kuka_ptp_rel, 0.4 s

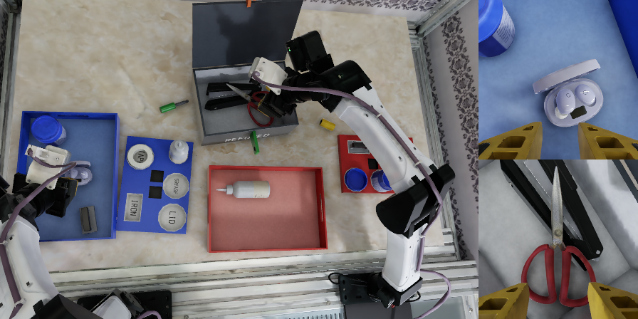R joints 27 135 126 -59 -12 -36, 469 -26 106, 24 33 -91, 90 -43 7, 41. L joints 41 87 49 -36 28 53, 283 432 65, 48 -20 -86, -32 -95 5, 23. Camera 153 202 860, 20 -19 -96, -5 -98 19

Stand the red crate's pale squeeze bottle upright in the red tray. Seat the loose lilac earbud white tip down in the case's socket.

R: PTP_REL {A1 -0.10, A2 -0.48, A3 1.25, A4 -1.08, A5 -0.40, A6 -0.36}
R: GRIP(41.1)
L: GRIP(21.7)
